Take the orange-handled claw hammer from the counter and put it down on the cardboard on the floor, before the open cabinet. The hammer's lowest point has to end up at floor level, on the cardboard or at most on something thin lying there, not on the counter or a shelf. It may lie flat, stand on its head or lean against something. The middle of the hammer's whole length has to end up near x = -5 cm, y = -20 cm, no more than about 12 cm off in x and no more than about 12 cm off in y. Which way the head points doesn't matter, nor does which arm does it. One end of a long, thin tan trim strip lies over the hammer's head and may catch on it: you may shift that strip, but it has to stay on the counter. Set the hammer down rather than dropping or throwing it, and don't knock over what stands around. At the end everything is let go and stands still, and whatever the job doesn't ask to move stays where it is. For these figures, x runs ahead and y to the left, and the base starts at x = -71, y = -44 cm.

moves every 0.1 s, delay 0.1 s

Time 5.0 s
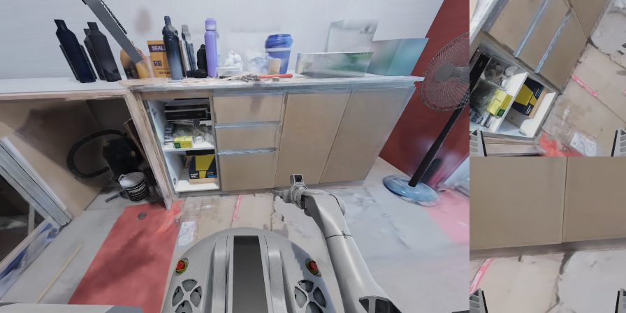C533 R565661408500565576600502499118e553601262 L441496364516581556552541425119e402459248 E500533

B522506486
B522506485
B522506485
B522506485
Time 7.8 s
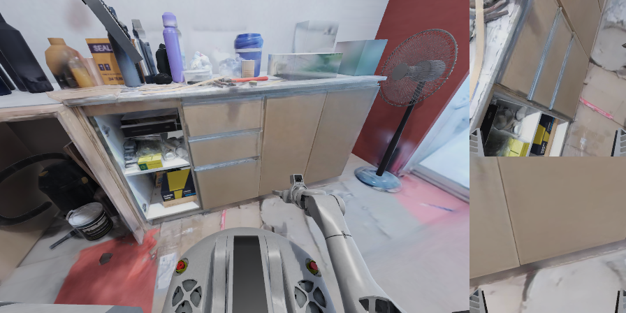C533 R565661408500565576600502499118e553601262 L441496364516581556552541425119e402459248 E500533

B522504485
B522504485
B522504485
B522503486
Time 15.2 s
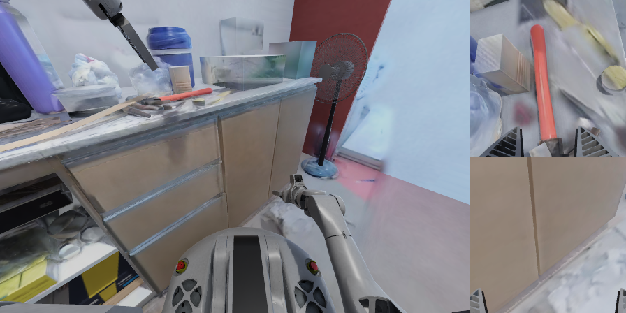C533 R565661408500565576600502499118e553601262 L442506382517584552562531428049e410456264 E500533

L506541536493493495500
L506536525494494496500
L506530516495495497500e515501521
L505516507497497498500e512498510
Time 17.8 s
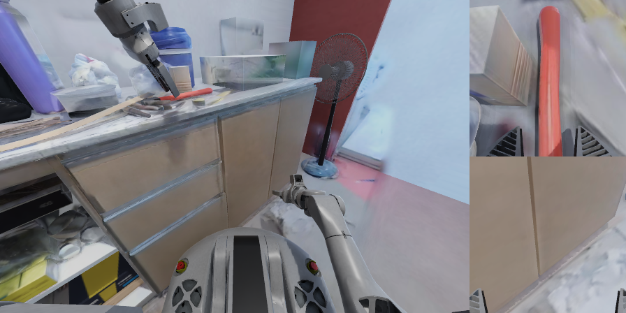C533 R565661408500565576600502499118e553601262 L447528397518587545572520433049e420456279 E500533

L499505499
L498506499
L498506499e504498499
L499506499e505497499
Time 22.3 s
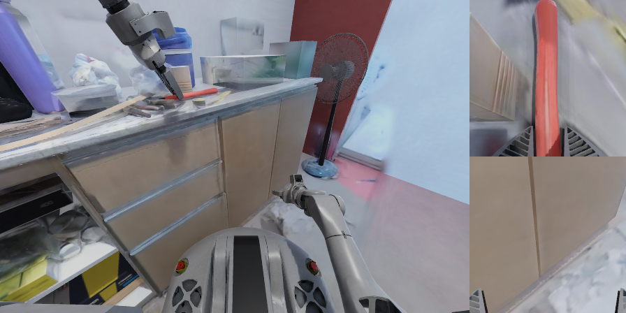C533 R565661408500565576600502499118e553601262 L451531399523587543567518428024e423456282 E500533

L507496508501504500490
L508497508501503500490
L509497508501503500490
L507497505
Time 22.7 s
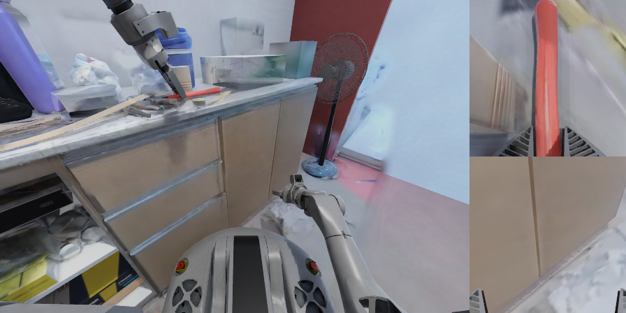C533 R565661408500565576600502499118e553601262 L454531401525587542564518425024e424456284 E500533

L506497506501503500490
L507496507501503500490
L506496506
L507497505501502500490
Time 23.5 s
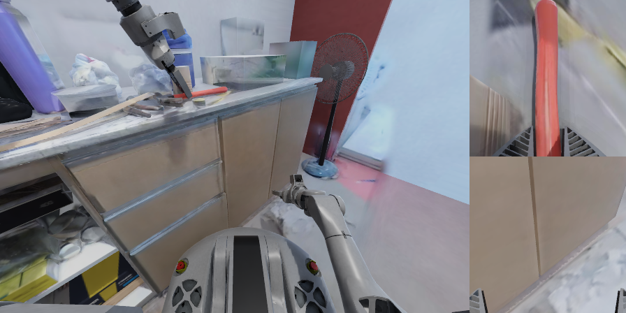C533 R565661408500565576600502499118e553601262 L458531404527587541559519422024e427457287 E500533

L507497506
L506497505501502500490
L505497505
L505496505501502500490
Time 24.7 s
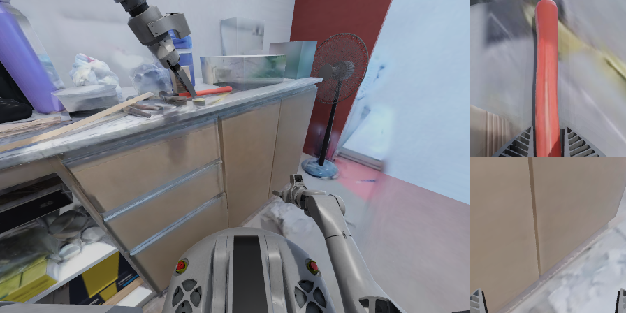C533 R565661408500565576600502499118e553601262 L462531407529587540555519419024e430458291 E500533

hold
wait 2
L501490501501500501490
L502482502502500502490
L505471500505500505490
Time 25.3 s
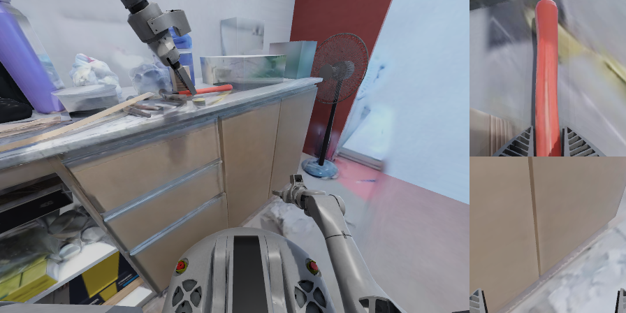C533 R565661408500565576600502499118e553601262 L462527408528587541554521419024e432457289 E500533

L507464496506500507490
L516470486505500506490
L524480478503500504490
L524490475
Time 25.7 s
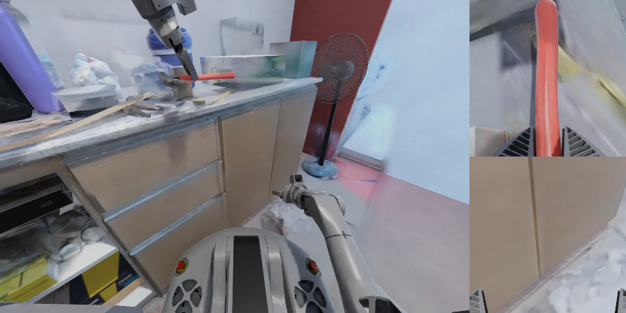C533 R565661408500565576600502499118e553601262 L468516404522585547552531420024e435453284 E500533

L520495479e495494486
L509499488e494498494
L499503496
L495504500
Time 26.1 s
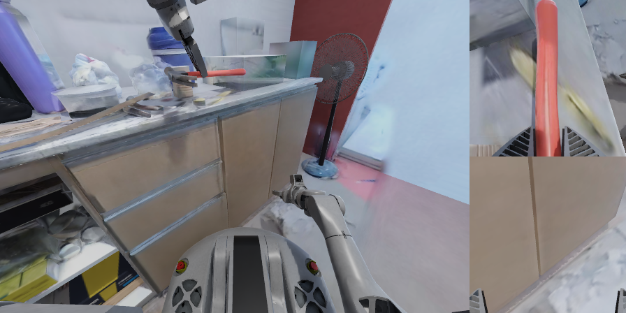C533 R565661408500565576600502499118e553601262 L475514398522585548551531420024e435450279 E500533

L497504499
L497503499
L497503500
L498502500
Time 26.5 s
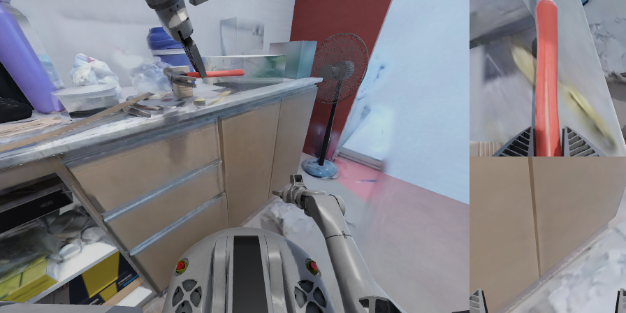C533 R565661408500565576600502499118e553601262 L474514398521585548552532420024e435450279 E500533

L498502500
L499501500
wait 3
B496497500
B492494500
B488491500
B485488500
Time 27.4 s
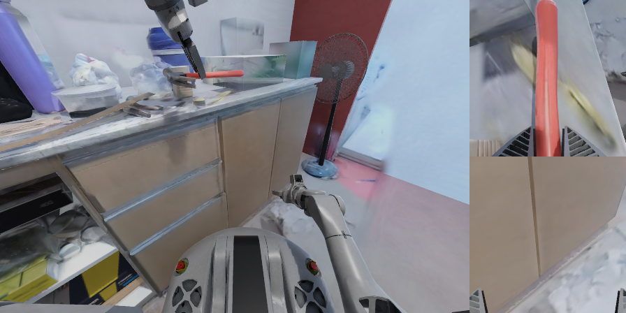C533 R565661408500565576600502499118e553601261 L473515398521585547552531420024e435450279 E500533

B483487500
B483487500
B482486500
B482487500
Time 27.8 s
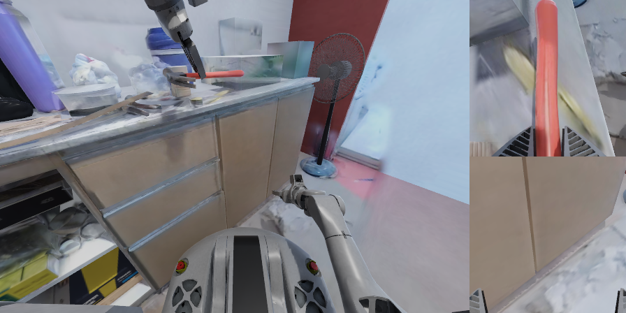C533 R565661408500565576600502499118e553601262 L473515398521585547552531420024e435450280 E500533

B482487500
B482487500
B482487500
B482487500
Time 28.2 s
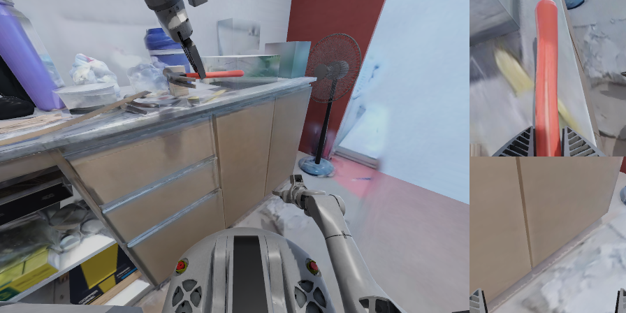C533 R565661408500565576600502499118e553601262 L473515398521585547552531420024e435450280 E500533

B481487500
B481487500
B481487500
B481487500
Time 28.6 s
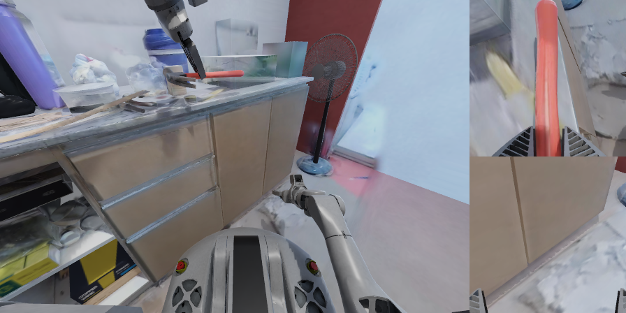C533 R565661408500565576600502499118e553601262 L473515398521585547552531420024e435450280 E500533

B481487500
B481488500
B481488500
B481488500
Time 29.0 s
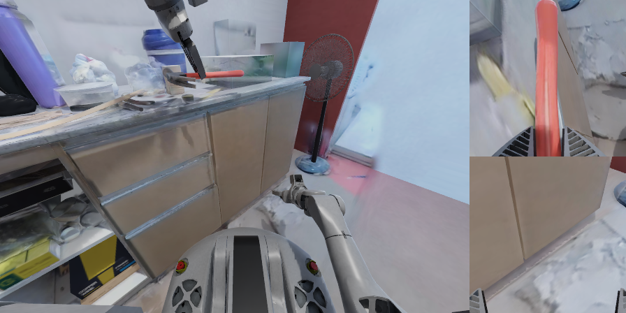C533 R565661408500565576600502499118e553601262 L473515398521585547552531420024e435450280 E500533

B481488500
B481488500
B481487500
B481487500
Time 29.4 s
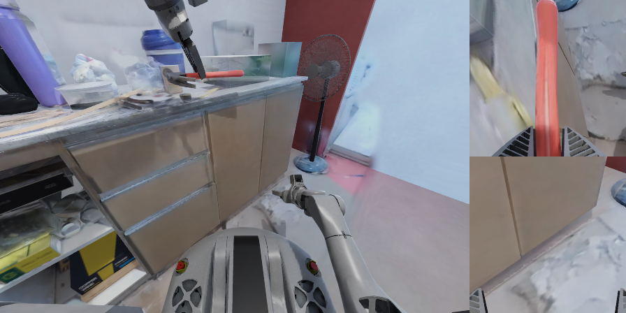C533 R565661408500565576600502499118e553601262 L473515398521585547552531420024e435450280 E500533

B481487500
B481487500
B481488500
B481488500
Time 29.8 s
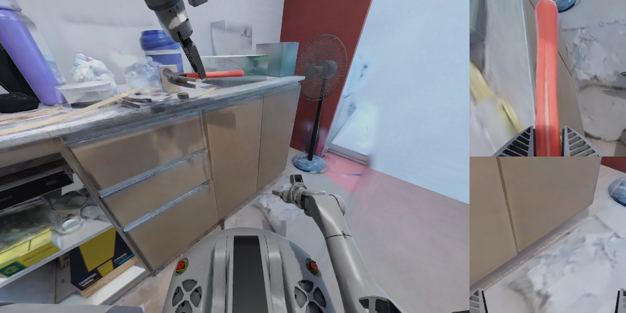C533 R565661408500565576600502499118e553601262 L473515398521585547552531420024e435450280 E500533

B481488500
B481488500
B481488500
B481488500
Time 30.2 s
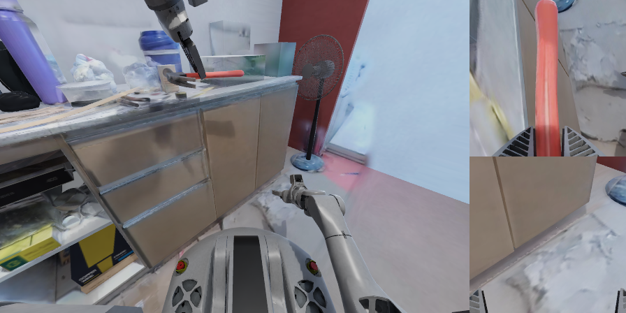C533 R565661408500565576600502499118e553601262 L473515398521585547552531420024e435450280 E500533

B481488500
B481487500
B481487500
B481487500
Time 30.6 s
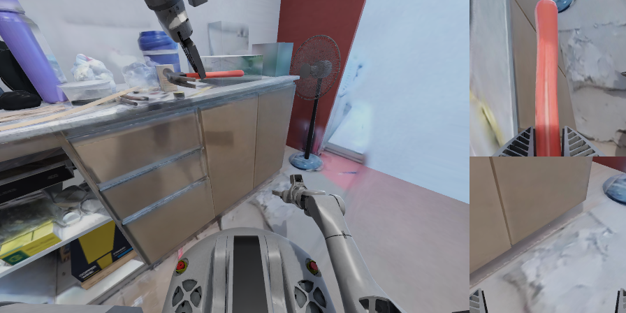C533 R565661408500565576600502499118e553601262 L473515398521585547552531420024e435450280 E500533

B481487500
B481488500
B481488500
B481488500
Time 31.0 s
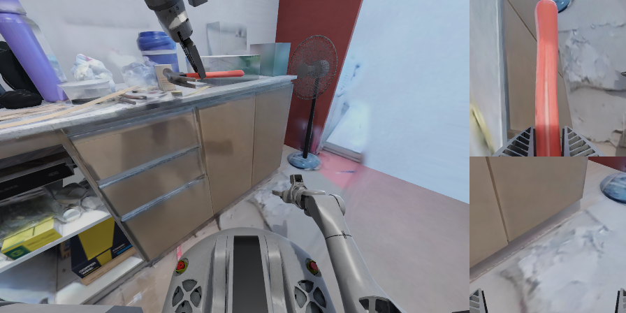C533 R565661408500565576600502499118e553601262 L473515398521585547552531420024e435450280 E500533

B481488500
B485491500
B489494500
B493497500
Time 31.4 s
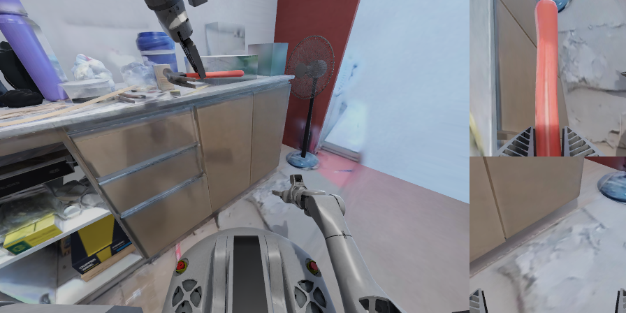C533 R565661408500565576600502499118e553601262 L473515398521585547552531420024e434450280 E500533

B495498500
hold
hold
hold
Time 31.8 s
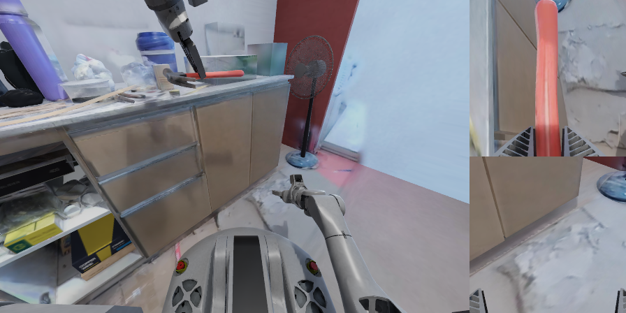C533 R565661408500565576600502499118e553601262 L473515398521585547552531420024e434451280 E500533

hold
L498515495498500499490
L496530490496501498490
L493549485493501497490
L490559483492502497490
L489565482492502497490
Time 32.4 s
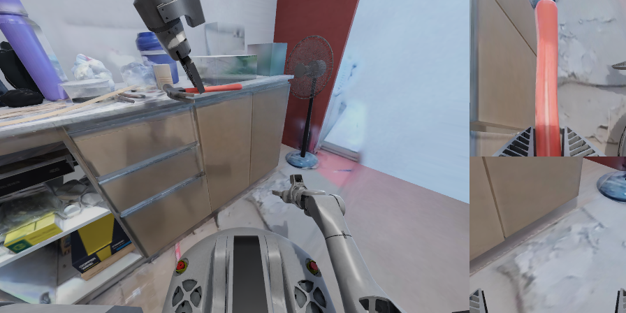C533 R565661408500565576600502499118e553601262 L471529394523588542552525418024e427454281 E500533

L489565483493502497490e462525510
L488564484494501497490e461529510
L484566483494499497490
L483566483495499498490
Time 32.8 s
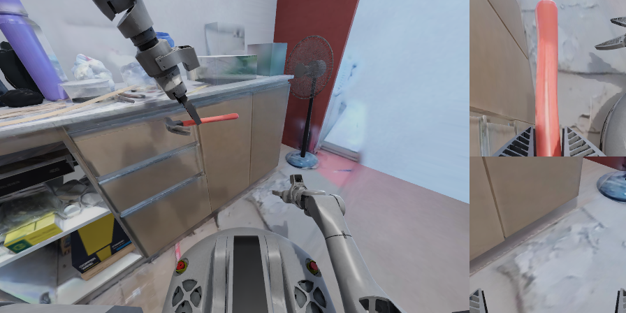C533 R565661408500565576600502499118e553601262 L466554388526591533551516416024e414462284 E500533

L485564483496499497490
L485563483496498497490
L483563484496498498490
L483562484497497499490e473538503
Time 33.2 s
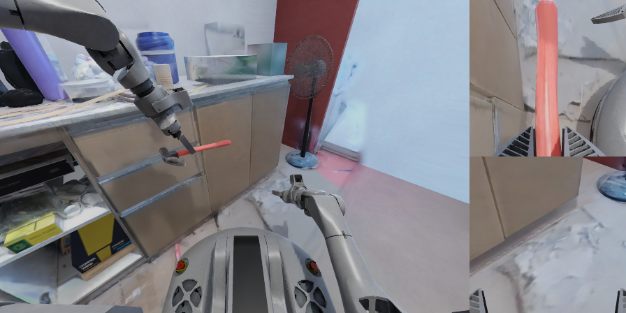C533 R565661408500565576600502499118e553601262 L458581381527592528554510416024e404473286 E500533

L482561484498496499490e472540501
L478565480497495499490
L477565479497495500490
L479560482498495500490
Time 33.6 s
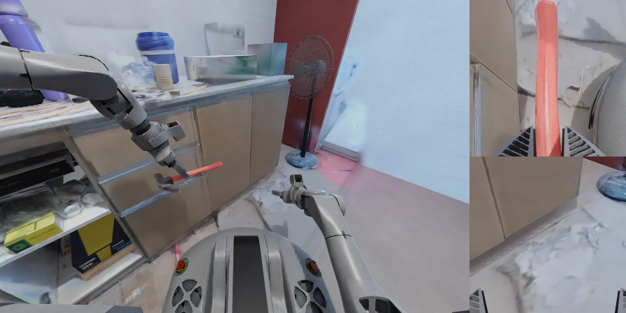C533 R565661408500565576600502499118e553601262 L447609374525593527559508420024e394488287 E500533

L478559481498495500490
L476559481498495500490
L475558480498494501490
L473557480499493502490
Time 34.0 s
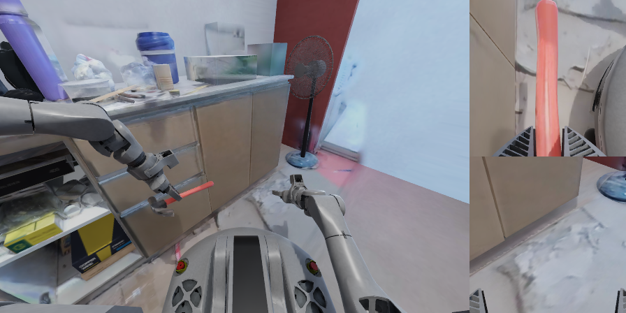C533 R565661408500565576600502499118e553601262 L438629368522594526564507424024e389498286 E500533

L471557480499493502490e490530495
L470556478499493502490
L467557476499493502490
L466557475499493502490
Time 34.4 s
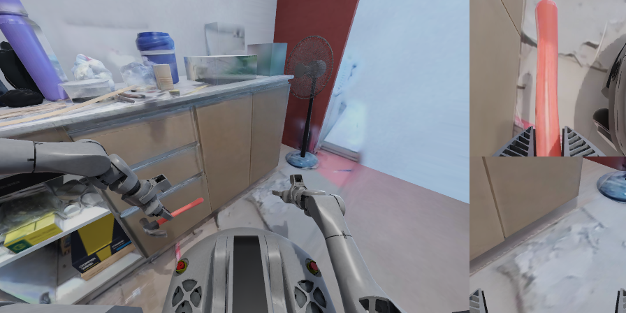C533 R565661408500565576600502499118e553601262 L426651360515595527571509430024e386509285 E500533

L466555476500492502490
L468556474501492502490
L470557470501491502490
L473556465501490501490
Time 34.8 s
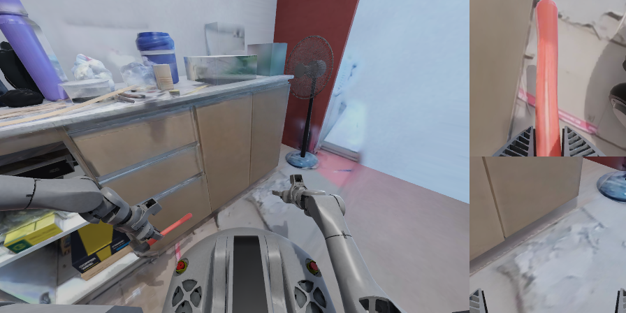C533 R565661408500565576600502499118e553601262 L413673352509595530578512438024e385519285 E500533

L476556461501490500490
L479555457502489499490
L481554454502487499490
L483552450502485499490e509540506
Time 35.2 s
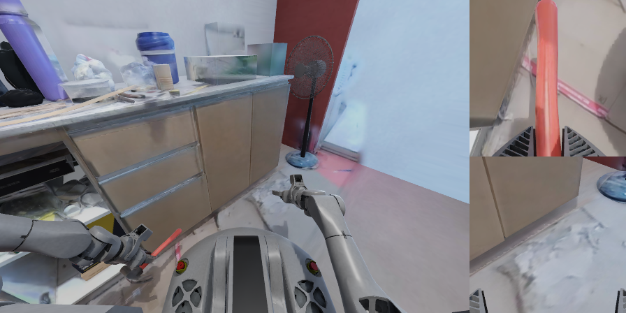C533 R565661408500565576600502499118e553601262 L403694338504594534586514452024e386532285 E500533

L485551449502485499490e511545505
L488549447502484499490
L489548445502482499490
L489549439502479500490
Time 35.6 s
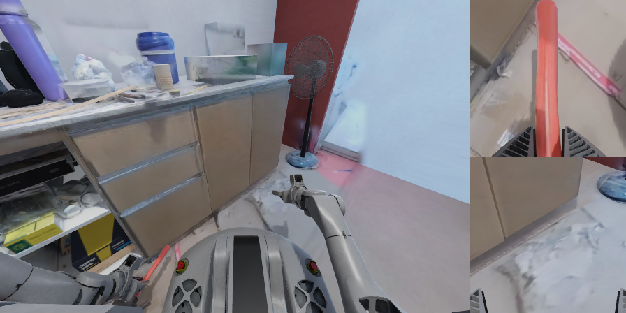C533 R565661408500565576600502499118e553601262 L396712321497592539596514474024e390549286 E500533

L490548439503478501490
L492547440503477502490
L492546441503477503490
L497542450504481503490
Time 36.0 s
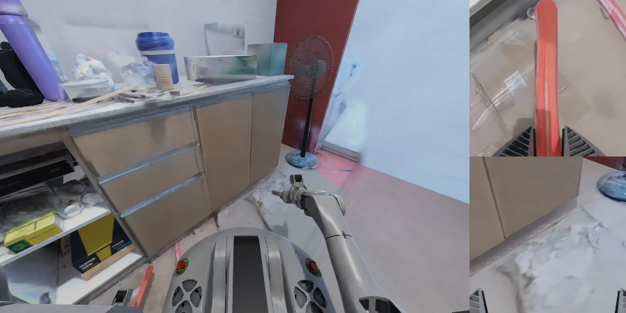C533 R565661408500565576600502499118e553601262 L389732300479589541598518512024e401574278 E500533

L501538457504485503490
L504533473502493501490
L505530486e526527477
L502523496e521519483
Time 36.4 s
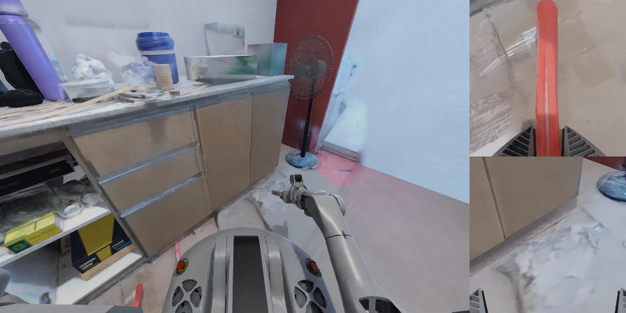C533 R565661408500565576600502499118e553601262 L389744291471587541595519526024e412589270 E500533

L500519494
L501514496
L502510500
L501507498
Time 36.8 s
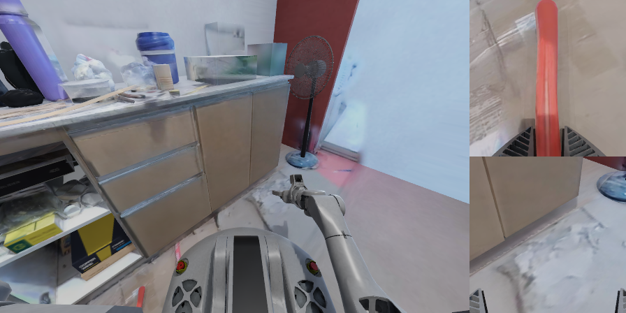C533 R565661408500565576600502499118e553601262 L389750291472587541595519525024e419594265 E500533

L501506497
L500503498
hold
hold
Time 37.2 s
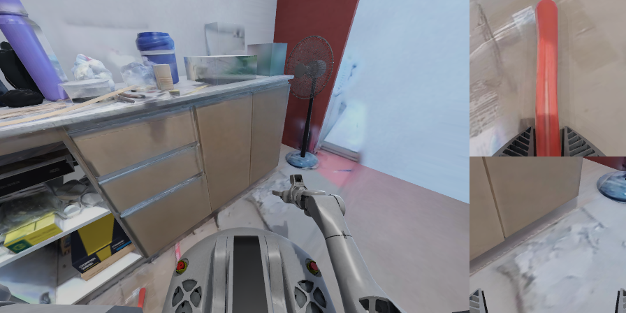C533 R565661408500565576600502499118e553601262 L389752290472587541595519525024e421596264 E500533

hold
L500499500501500500514
L500498500501500500513
L499497501500500500522
L500497500500500500513
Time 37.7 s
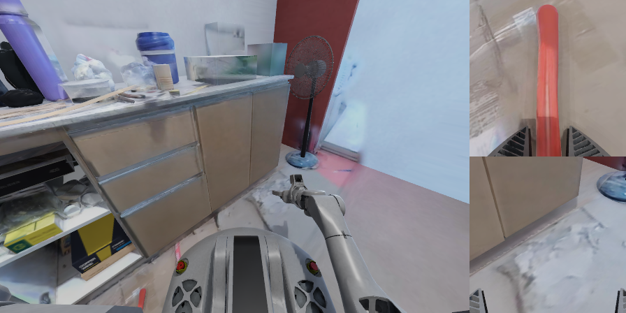C533 R565661408500565576600502499118e553601262 L389752290472587541595519525036e421596264 E500533

L500490501500500500511
L501484501500500500506
L499470503500500500523
L499460504501500500521
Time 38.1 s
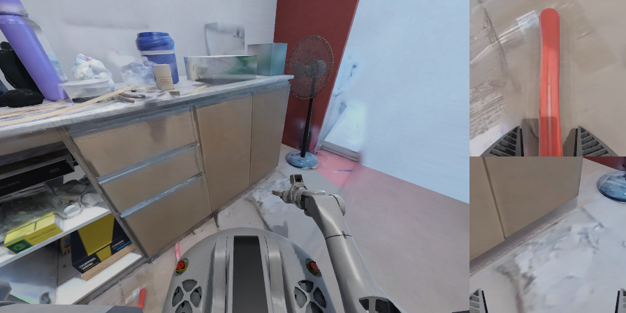C533 R565661408500565576600502499118e553601262 L390747289472587540595519525053e415591267 E500533

L497453506501500500532
L497451506501500500522
L496459507501499500512e467465502
L497468506e475472498
